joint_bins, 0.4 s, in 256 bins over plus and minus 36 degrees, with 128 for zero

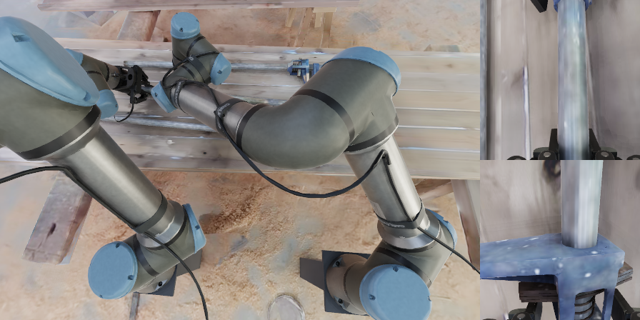R joints -40 -140 -65 -52 98 144, 605 283 39, 1 24 -97, -100 5 0, 64. L joints -54 -116 -114 -29 62 130, 618 427 34, 39 -31 -87, -91 5 -42, 26. Camera 67 -1 758, 36 7 -93, 8 -100 -4

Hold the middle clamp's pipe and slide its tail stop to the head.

128 127 129 128 128 128 69 128 128 128 128 128 128 1
